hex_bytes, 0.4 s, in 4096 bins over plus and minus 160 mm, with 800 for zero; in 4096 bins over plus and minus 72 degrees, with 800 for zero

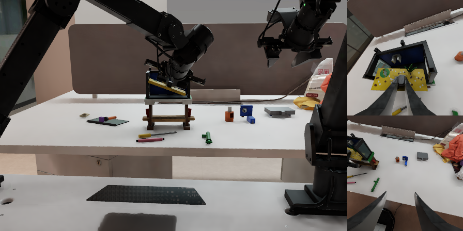R 266 52 772, -9 64 76, 99 0 12, 59. L -10 118 916, -19 47 86, 94 35 1, 15. Camera 264, 0 23 97, 100 0 0

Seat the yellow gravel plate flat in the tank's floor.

8008008008008008004F28877FA8EE7FB8027FBFFF
